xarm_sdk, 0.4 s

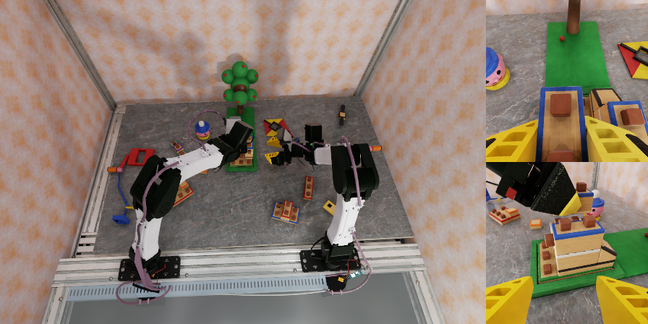R 401 -128 92, 23 94 -25, 97 -24 -1, 56. L 442 8 113, 76 -4 -65, -5 -100 1, 31. Camera -175 4 956, 52 -3 -85, -5 -100 0
right.set_servo_cartesian([401.1, -128.0, 91.8, -177.0, -75.7, 73.2])
right.set_gripper_position(507)
left.set_servo_cartesian([442.2, 7.6, 112.5, 179.2, -49.6, -2.1])
left.set_gripper_position(284)

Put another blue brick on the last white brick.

right.set_servo_cartesian([401.1, -128.0, 91.8, -177.5, -75.7, 73.6])
right.set_gripper_position(508)
left.set_servo_cartesian([435.3, 13.0, 112.1, 180.8, -50.2, -1.3])
left.set_gripper_position(0)
